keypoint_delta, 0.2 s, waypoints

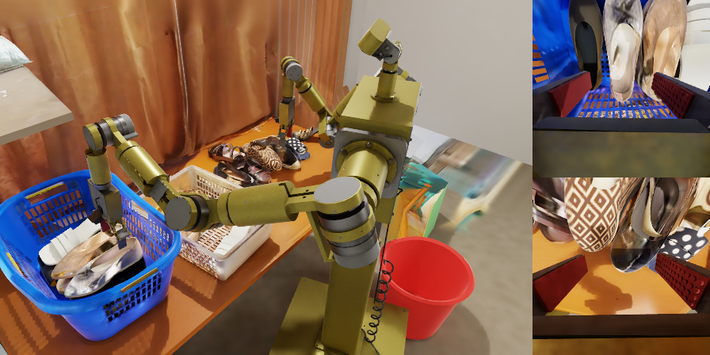R 87 833 1497, 0 100 1, 35 -1 94, 83. L -443 780 827, -9 99 6, -73 -11 68, 80. Camera 966, 0 56 83, 100 0 0

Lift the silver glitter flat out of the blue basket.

R498499500 L499504499498501503504501496
